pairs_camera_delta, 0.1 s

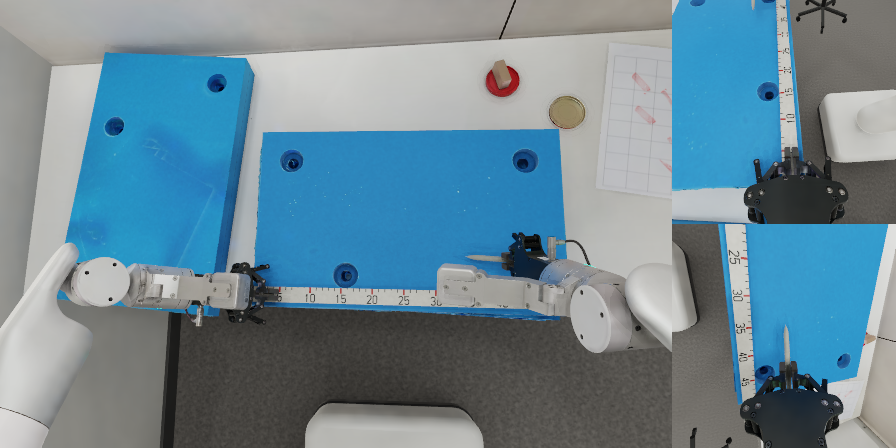R 248 53 671, -6 -10 99, -6 -99 -11, 8. L -104 112 750, 77 15 62, -3 98 -19, 3. Camera 894, -11 -19 -98

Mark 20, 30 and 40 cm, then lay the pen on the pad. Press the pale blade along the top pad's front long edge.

R: position x=-15 y=-17 z=+7 rotation rx=-0.2 ry=-6.2 rz=+7.3 grip=-8 | L: position x=-6 y=-3 z=-10 rotation rx=+0.0 ry=-0.4 rz=+0.0 grip=+41
